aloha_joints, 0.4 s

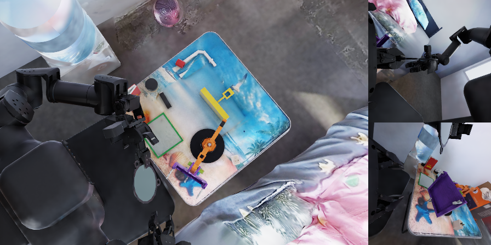R joints -36 -85 136 -115 -75 -46 14, 127 -247 149, 50 71 -49, 37 -69 -62, 59. L joints -5 33 -41 -116 2 -15 -68, 210 -70 304, -38 -88 -27, -73 47 -50, 3. Camera 313 -153 1497, 7 9 -99, 78 -62 0
[-0.093, 0.580, -0.722, -2.032, 0.037, -0.260, -1.186, 0.03, -0.625, -1.487, 2.367, -1.998, -1.306, -0.805, 0.246, 0.56]

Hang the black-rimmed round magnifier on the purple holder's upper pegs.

[-0.176, 0.529, -0.767, -2.051, -0.109, -0.332, -1.196, 0.00, -0.625, -1.487, 2.367, -1.998, -1.306, -0.805, 0.246, 0.57]
